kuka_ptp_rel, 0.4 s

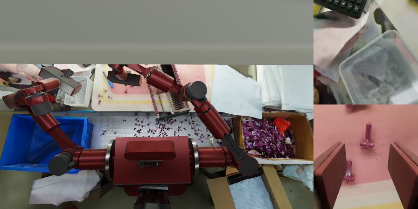R joints 24 127 16 -25 87 105 73, 437 130 198, 17 -3 -98, -17 -99 0, 36. L joints -18 51 -40 -121 -93 120 -40, 448 413 279, 58 -2 -81, -50 -80 -34, 92. Torso joints 386. Base. Camera 65 -20 1036, 28 0 -96, -2 -100 0

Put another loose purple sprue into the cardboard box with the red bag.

R: PTP_REL {A1 -1.63, A2 -0.30, A3 -1.05, A4 -0.61, A5 -0.26, A6 -1.15, A7 0.34}
R: GRIP(35.7)
L: GRIP(91.8)
